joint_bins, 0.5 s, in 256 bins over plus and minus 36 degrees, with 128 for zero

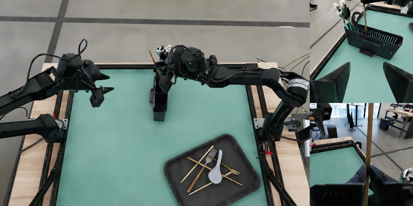R joints -26 99 67 14 2 -4, 231 15 236, 43 84 -32, 90 -43 9, 5. L joints 40 53 41 -26 14 10, 156 206 221, 30 -75 -58, -93 -38 1, 50. Camera -298 21 1016, 42 0 -91, 0 -100 -1

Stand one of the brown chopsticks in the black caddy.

128 136 112 152 128 128 0 128 128 128 128 128 128 160
